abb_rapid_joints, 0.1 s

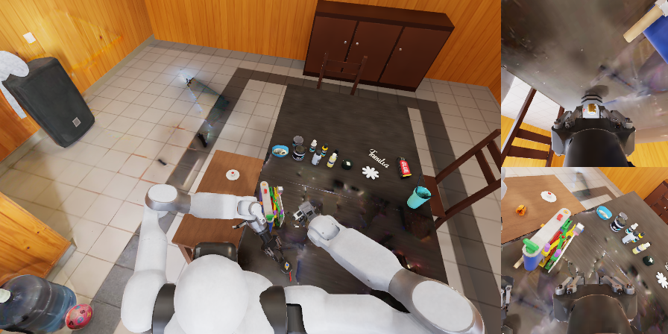R joints -50 -39 14 138 103 -29 14, 420 -319 206, 68 -3 -74, 44 -79 44, 24. L joints -29 -80 80 -89 126 -9 -51, 254 -220 51, -48 -51 -71, 73 -69 -1, 28. Camera -119 -62 1162, 63 -1 -77, 1 -100 2
T_ROB_R: MoveAbsJ [-50.4,-38.7,14.3,138.4,102.8,-28.7,13.6], vmax, fine, tool0;
T_ROB_R: g_MoveTo 24.0;
T_ROB_L: MoveAbsJ [-29.1,-80.4,80.0,-89.5,125.5,-9.1,-50.8], vmax, fine, tool0;
T_ROB_L: g_MoveTo 28.4;

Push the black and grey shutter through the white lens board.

T_ROB_R: g_MoveTo 24.1;
T_ROB_L: MoveAbsJ [-27.4,-81.0,79.0,-88.4,127.1,-8.5,-51.0], vmax, fine, tool0;
T_ROB_L: g_MoveTo 29.6;
